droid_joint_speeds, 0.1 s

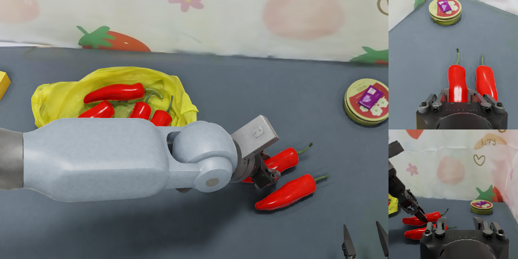R joints -124 79 35 133 8 7 -3, 303 -217 129, 96 12 -26, 13 -99 1, 53. L joints -18 -59 77 -104 -92 35 -21, 440 -82 37, 26 -47 -85, -87 -49 1, 35. Camera 122 59 934, 40 2 -92, 5 -100 0

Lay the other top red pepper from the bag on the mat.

[0.00, 0.00, 0.00, 0.00, 0.00, 0.00, 0.00, 0.48, 0.01, -0.02, 0.01, 0.01, 0.00, -0.01, -0.01, 0.80]
